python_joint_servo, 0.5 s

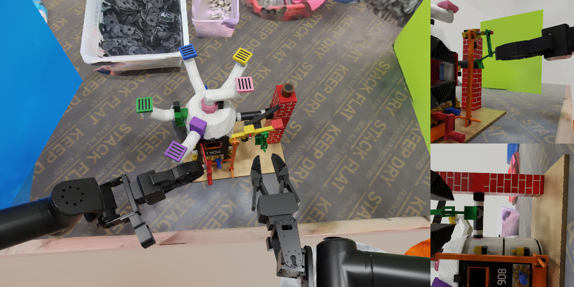R joints -52 -61 93 -140 129 5 77, 431 -118 171, 99 11 -12, -11 99 -4, 30. L joints 97 120 58 -108 -27 -7 36, 425 44 128, 40 -91 0, -1 0 -100, 21. Camera 146 3 873, 42 0 -91, 0 -100 0
right.servo_j([-0.909, -1.061, 1.622, -2.442, 2.252, 0.085, 1.346])
right.gripper.move(0.030)
left.servo_j([1.689, 2.091, 1.021, -1.893, -0.477, -0.121, 0.636])
left.gripper.move(0.021)

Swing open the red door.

right.gripper.move(0.031)
left.servo_j([1.605, 2.311, 0.997, -1.396, -0.628, -0.667, 0.897])
left.gripper.move(0.016)
